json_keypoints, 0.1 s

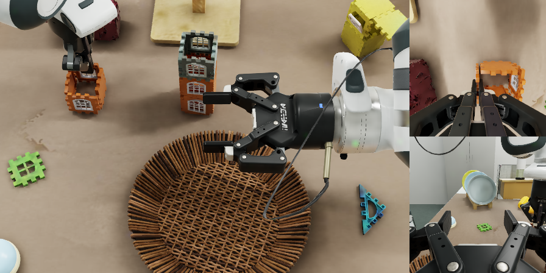R 413 16 186, -5 100 0, 100 5 0, 72. L 602 225 49, 0 0 -100, -100 5 -1, 6. Camera -7 2 867, 50 2 -86, 4 -100 0
{"right": {"points": [418.9, -103.9, 186.5, 367.4, 13.8, 186.1, 459.3, 18.1, 186.4]}, "left": {"points": [601.7, 225.1, 168.8, 589.4, 225.6, 48.7, 615.2, 224.4, 48.8]}}

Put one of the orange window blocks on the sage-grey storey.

{"right": {"points": [419.0, -103.9, 186.4, 367.2, 13.8, 186.2, 459.6, 18.1, 186.4]}, "left": {"points": [604.6, 224.9, 168.6, 595.1, 225.3, 48.6, 615.1, 224.4, 48.6]}}
